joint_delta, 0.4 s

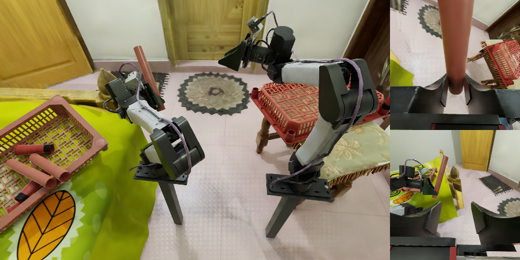R joints 22 85 57 38 -54 17, 328 37 320, 23 97 10, 96 -21 -16, 71. L joints 49 39 28 -25 57 2, 226 296 175, 92 -21 -33, -4 -89 46, 33. Camera -406 2 720, 66 16 -73, 16 -98 -7

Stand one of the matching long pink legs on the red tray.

R500500500500500500499 L295513427799475434467
